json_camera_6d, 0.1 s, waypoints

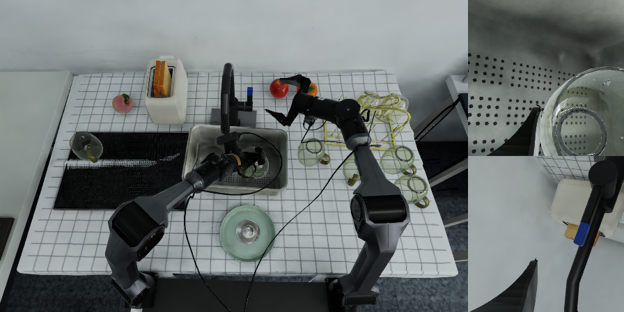R 130 -180 835, -73 -34 59, -43 90 0, 97. L 55 8 923, 45 -8 89, 86 -24 -46, 88. Camera 937, -2 -42 -91
{"right": {"position": [0.130, -0.180, 0.835], "rotation": [0.529, 0.252, 0.811, -0.426, 0.905, -0.004], "gripper": 0.097}, "left": {"position": [0.055, 0.008, 0.923], "rotation": [-0.248, -0.968, 0.036, 0.856, -0.237, -0.460], "gripper": 0.088}}

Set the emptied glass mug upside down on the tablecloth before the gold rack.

{"right": {"position": [0.150, -0.121, 0.802], "rotation": [0.673, 0.225, 0.705, -0.335, 0.942, 0.019], "gripper": 0.100}, "left": {"position": [0.066, -0.003, 0.896], "rotation": [-0.439, -0.853, 0.284, 0.670, -0.521, -0.529], "gripper": 0.047}}
